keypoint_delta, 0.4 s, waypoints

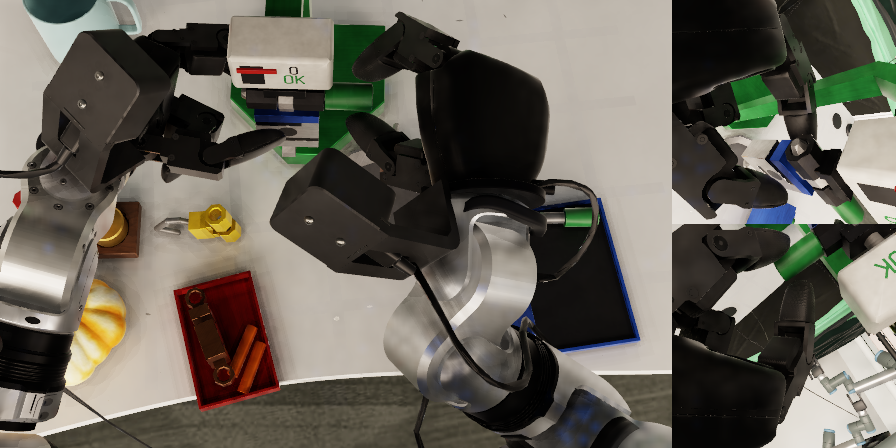R 22 491 270, -54 66 52, 11 -56 82, 20, tips 4 69 130, 2 97 125, -44 44 62. L -44 518 274, 94 33 -3, -3 -1 -100, 31, tips 16 -61 130, 15 -98 133, -33 -36 59. Camera 777, 0 94 35, 100 0 0

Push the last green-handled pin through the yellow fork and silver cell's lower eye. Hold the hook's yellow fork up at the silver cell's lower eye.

R611541524499517456497523477m500500500 L459489500484537490482538517t499504501i499496501
